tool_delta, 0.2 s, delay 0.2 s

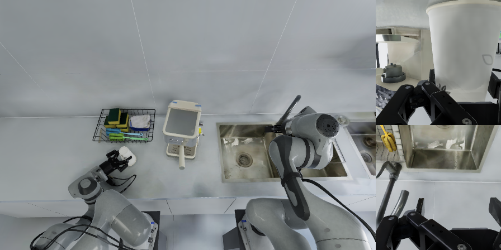R 404 799 491, -1 87 50, -100 1 -3, 88. L -370 1112 516, 69 15 71, -72 0 69, 66. Camera 1194, -1 84 54, 100 1 0

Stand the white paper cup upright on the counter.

L474485451488499499499
